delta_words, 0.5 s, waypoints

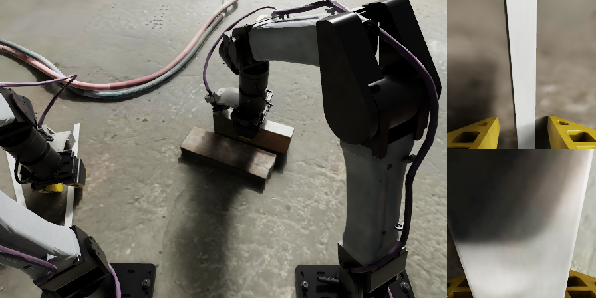R 54 525 418, 2 100 -1, 38 0 92, 30. L -362 550 285, 0 100 0, 98 0 21, 37. Camera 562, -2 82 57, 100 2 0

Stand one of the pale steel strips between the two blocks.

R left 39 up 14 near 33 tipnear 2 tipleft 5 close 30 L right 2 down 7 near 6 tipnear 1 close 1
